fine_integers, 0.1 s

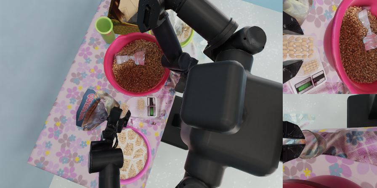R 76 -267 136, 1 -26 -97, 100 2 0, 10. L 325 92 193, 1 -58 -82, -100 -1 -1, 52. Camera 216 84 1027, 5 -14 -99, -94 -34 0
7573,-26710,13644,20601,21047,-2677,1027,32522,9195,19280,18799,-18677,6020,5201

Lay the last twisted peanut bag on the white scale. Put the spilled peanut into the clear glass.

7675,-26808,13361,21080,20878,-2452,0,32463,8833,18713,18936,-18639,5997,4106
